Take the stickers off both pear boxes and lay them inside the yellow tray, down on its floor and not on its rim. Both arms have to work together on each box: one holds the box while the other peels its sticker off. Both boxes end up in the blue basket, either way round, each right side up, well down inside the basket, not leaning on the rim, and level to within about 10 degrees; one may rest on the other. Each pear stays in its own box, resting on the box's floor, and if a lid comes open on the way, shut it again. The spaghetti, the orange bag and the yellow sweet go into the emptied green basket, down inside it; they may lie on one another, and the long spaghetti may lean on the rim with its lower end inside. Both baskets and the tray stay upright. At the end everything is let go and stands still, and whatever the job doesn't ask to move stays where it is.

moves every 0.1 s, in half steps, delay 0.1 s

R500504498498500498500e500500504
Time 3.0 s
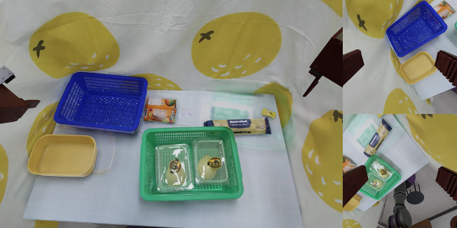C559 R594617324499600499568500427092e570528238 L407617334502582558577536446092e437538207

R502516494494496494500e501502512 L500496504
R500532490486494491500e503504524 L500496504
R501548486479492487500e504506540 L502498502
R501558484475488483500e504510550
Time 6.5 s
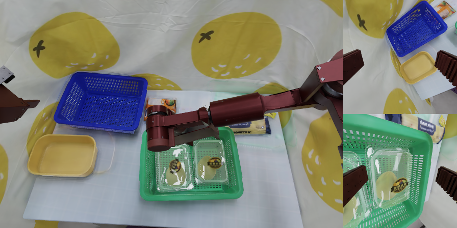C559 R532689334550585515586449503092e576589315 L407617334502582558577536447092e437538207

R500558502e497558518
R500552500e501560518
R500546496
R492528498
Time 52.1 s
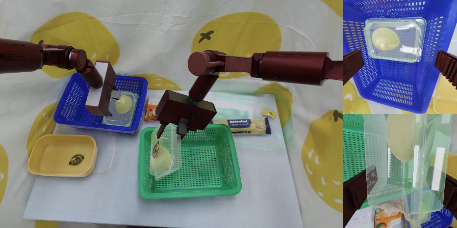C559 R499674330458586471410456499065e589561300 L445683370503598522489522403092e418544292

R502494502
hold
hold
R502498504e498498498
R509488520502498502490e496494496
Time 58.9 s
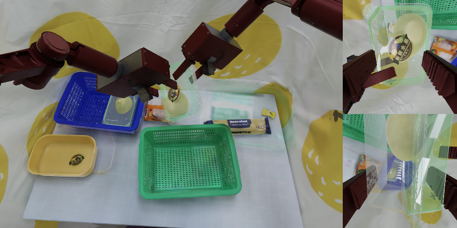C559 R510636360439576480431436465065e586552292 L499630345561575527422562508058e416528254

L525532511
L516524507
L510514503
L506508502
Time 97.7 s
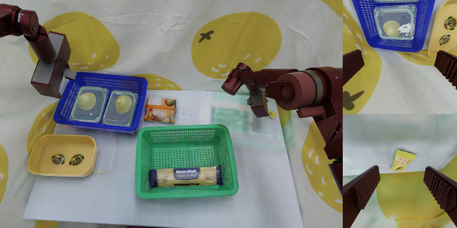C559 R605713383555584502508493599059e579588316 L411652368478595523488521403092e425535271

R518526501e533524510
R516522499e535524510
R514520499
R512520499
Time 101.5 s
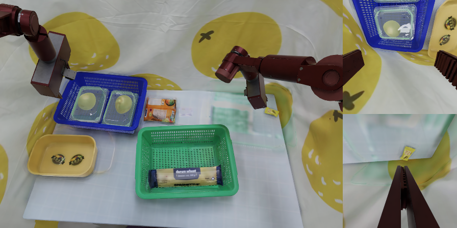C559 R595690379555584502509492599000e584574310 L411652368478595523488521403092e425535271

R498494498e518502501
hold
hold
hold
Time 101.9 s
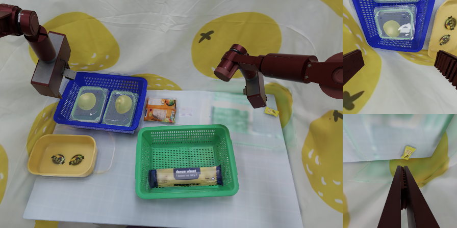C559 R593688378555584502508492599000e585574309 L411652368478595523488521403092e425535271

R512510503500494498500
R520522507498490496500
R537540512496482494500
R551556515496474492500e533528516
R561564515494472492500e539532518
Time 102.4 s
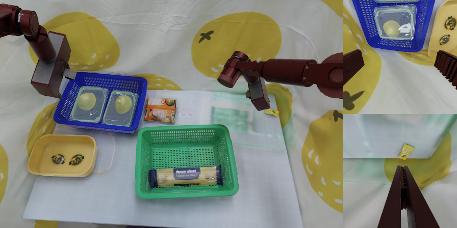C559 R599694380558582506497494600000e587576311 L411652368478595523488521403092e425535271

R559566517494470492500
R553560515496476492500
R547554512496482494500
R537544510498490498500
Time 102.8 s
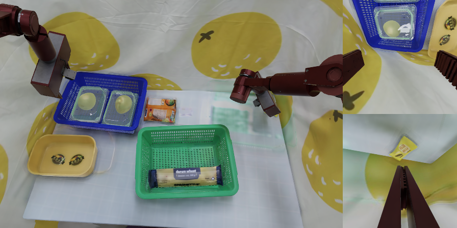C559 R611707384560579515478498598000e592582314 L411652368478595523488521403092e425535271

R528536507
R520524505
R512516501
R506508502
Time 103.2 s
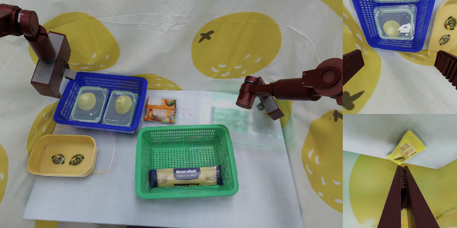C559 R616714385560579516475499597000e595587316 L411652368478595523488521403092e425535271

Re510506501
hold
hold
hold
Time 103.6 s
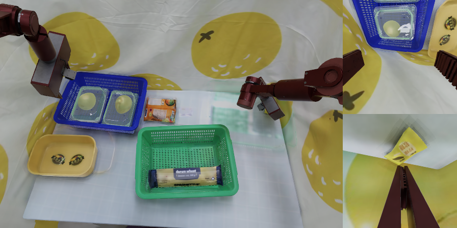C559 R617714385560579516475499597000e596588316 L411652368478595523488521403092e425535271

hold
R500506500
R502512500
R504518500
R506522500
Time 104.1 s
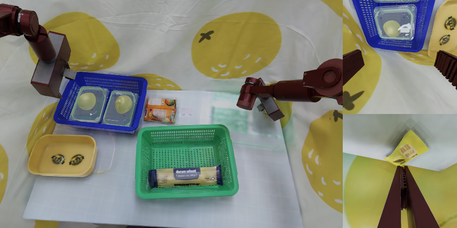C559 R617716385560579516475500597000e596589317 L411652368478595523488521403092e425535271

R506520500
R504516500
R496508498
R488502495
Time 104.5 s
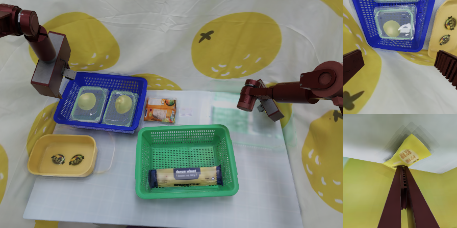C559 R618718386560578517474499597000e596591317 L411652368478595523488521403092e425535271

R479502487
R471502483
R461502478
R451504472
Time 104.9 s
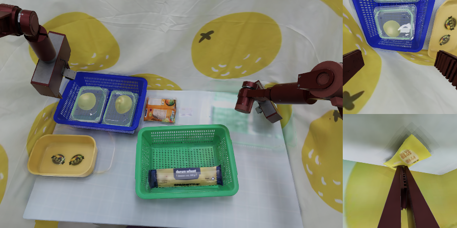C559 R615718384561577517475499597000e595591317 L411652368478595523488521403092e425535271

R449504473e488500499
R451504474e492502500
R455502474
R455500476
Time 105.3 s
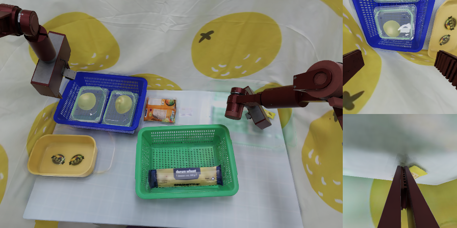C559 R604720377560579516475499597000e591590317 L411652368478595523488521403092e425535271

R461500480
R469498486
R484486491e512498499
R496474496e524492497
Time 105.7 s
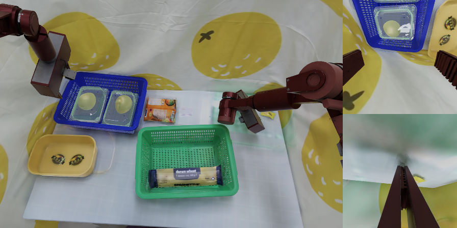C559 R596720373560579516475500597000e588589317 L411652368478595523488521403092e425535271

R494462500498512508540
R490454500497526518540
R488460503499528520540
R490472500499526516529
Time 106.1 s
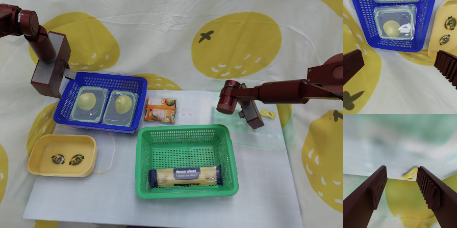C559 R594712373555583508486499599046e593586315 L411652368478595523488521403092e425535271

R492486498498514508516
R498496500
hold
hold
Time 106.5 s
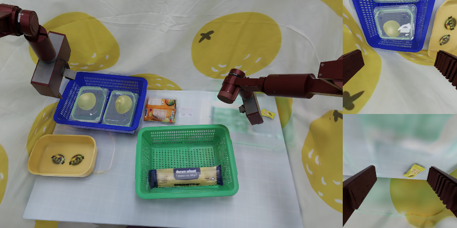C559 R593709373551586503495499600068e595585315 L411652368478595523488521403092e425535271

hold
Re476486495
Re450474493
Re435470489
Re435476487
Re445482489
